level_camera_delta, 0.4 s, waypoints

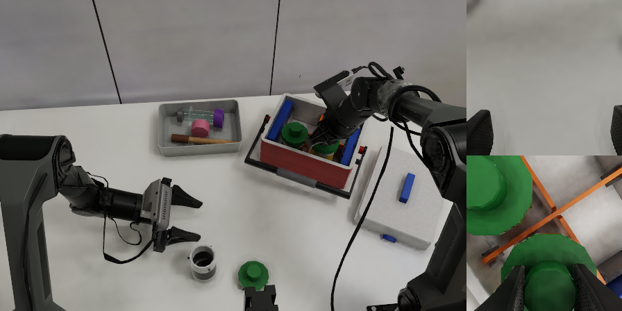R 206 808 642, -18 93 31, 83 -3 55, 28. L -80 879 470, 91 42 0, 0 -1 -100, 71. Camera 919, 0 81 59, 100 0 0

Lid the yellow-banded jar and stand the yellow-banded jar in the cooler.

R501509496498500499472 L500500500500500500501
